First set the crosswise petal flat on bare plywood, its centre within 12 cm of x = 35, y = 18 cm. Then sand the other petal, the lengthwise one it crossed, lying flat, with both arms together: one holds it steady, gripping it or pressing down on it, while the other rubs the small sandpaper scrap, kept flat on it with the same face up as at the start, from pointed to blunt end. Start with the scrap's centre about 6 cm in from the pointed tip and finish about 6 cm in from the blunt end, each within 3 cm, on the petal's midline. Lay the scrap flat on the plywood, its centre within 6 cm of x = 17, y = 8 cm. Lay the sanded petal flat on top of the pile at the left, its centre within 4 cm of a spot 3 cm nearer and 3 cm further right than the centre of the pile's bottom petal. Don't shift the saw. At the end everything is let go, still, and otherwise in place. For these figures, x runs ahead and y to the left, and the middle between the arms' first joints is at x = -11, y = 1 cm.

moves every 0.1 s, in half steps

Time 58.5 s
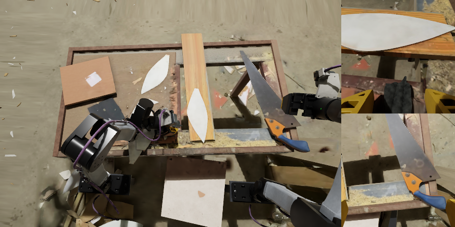C572 R604653308502588547600502492093 L509723310586550509512498401047

L507514509
L505508508
L502504504
hold
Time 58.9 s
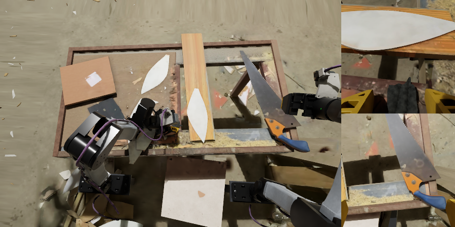C572 R604653308502588547600502492093 L509724311586551511513499401047

hold
hold
hold
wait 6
L500500496498500500495
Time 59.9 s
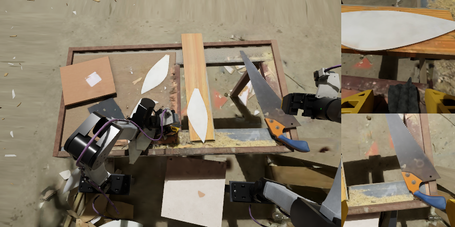C572 R604653308502588547600502492093 L509724311586551511513500401047

L502498496498500500495
L501500494498500500492
L500502496498500500495
L500502496
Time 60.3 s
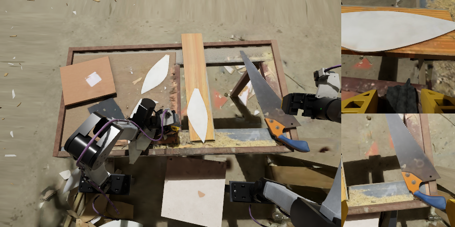C572 R604653308502588547600502492093 L510724311586551511512500401039

L498502498
L498502498
L498502498
L498502498
L498502498
L498502498
L498502498
L498502498
L498502498
L498502498
hold
L498502498
L498502496498500500495
L500502496498500500495
L500502496498500500492
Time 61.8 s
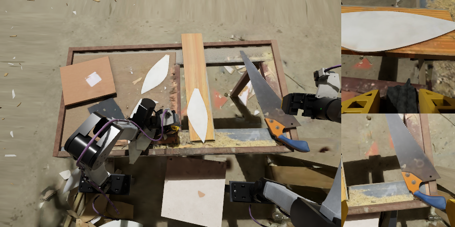C572 R604653308502588547600502492093 L510724311586551511512500401034

L500502496498500500492
L498502498498500500492
L498502498498500500492
L498502496498500500492
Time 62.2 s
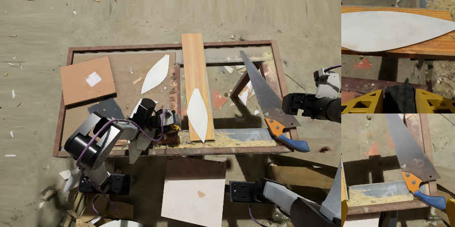C572 R604653308502588547600502492093 L510724311586550511512500401028

L500502496498500500495
L500502496498500500506
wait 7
L498490498
L498478498
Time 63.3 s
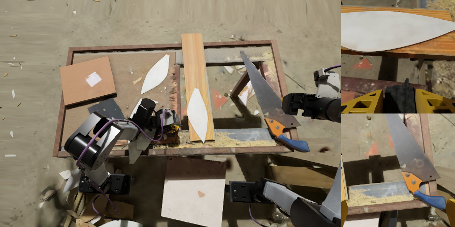C572 R604653308502588547600502492093 L510724311586550511513500401028

L490468499495490513500
L482458502492480525500
L477452508493472533500
L477454514494466539500
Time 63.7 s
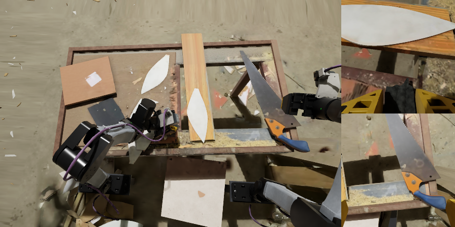C572 R604653308502588547600502492093 L507721309579560513520495402028

L478462522490462539500
L481464528488458537500
L481466528485456536500
L482464526485456534500
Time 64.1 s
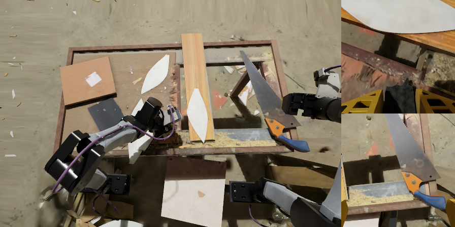C572 R604653308502588547600502492093 L504720310562576518538491408028

L482462526485456534500
L484458526485454532500
L484460524485454530500
L484466522483454530500
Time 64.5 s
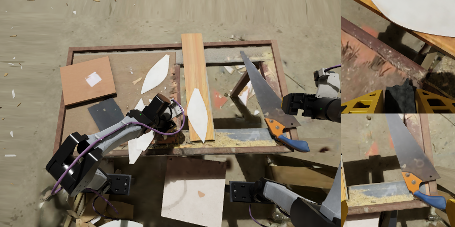C572 R604653308502588547600502492093 L503717311546586520556489418028

L482476518481454530500
L481482516479454532500
L481484512477454532500
L483480512477454530500
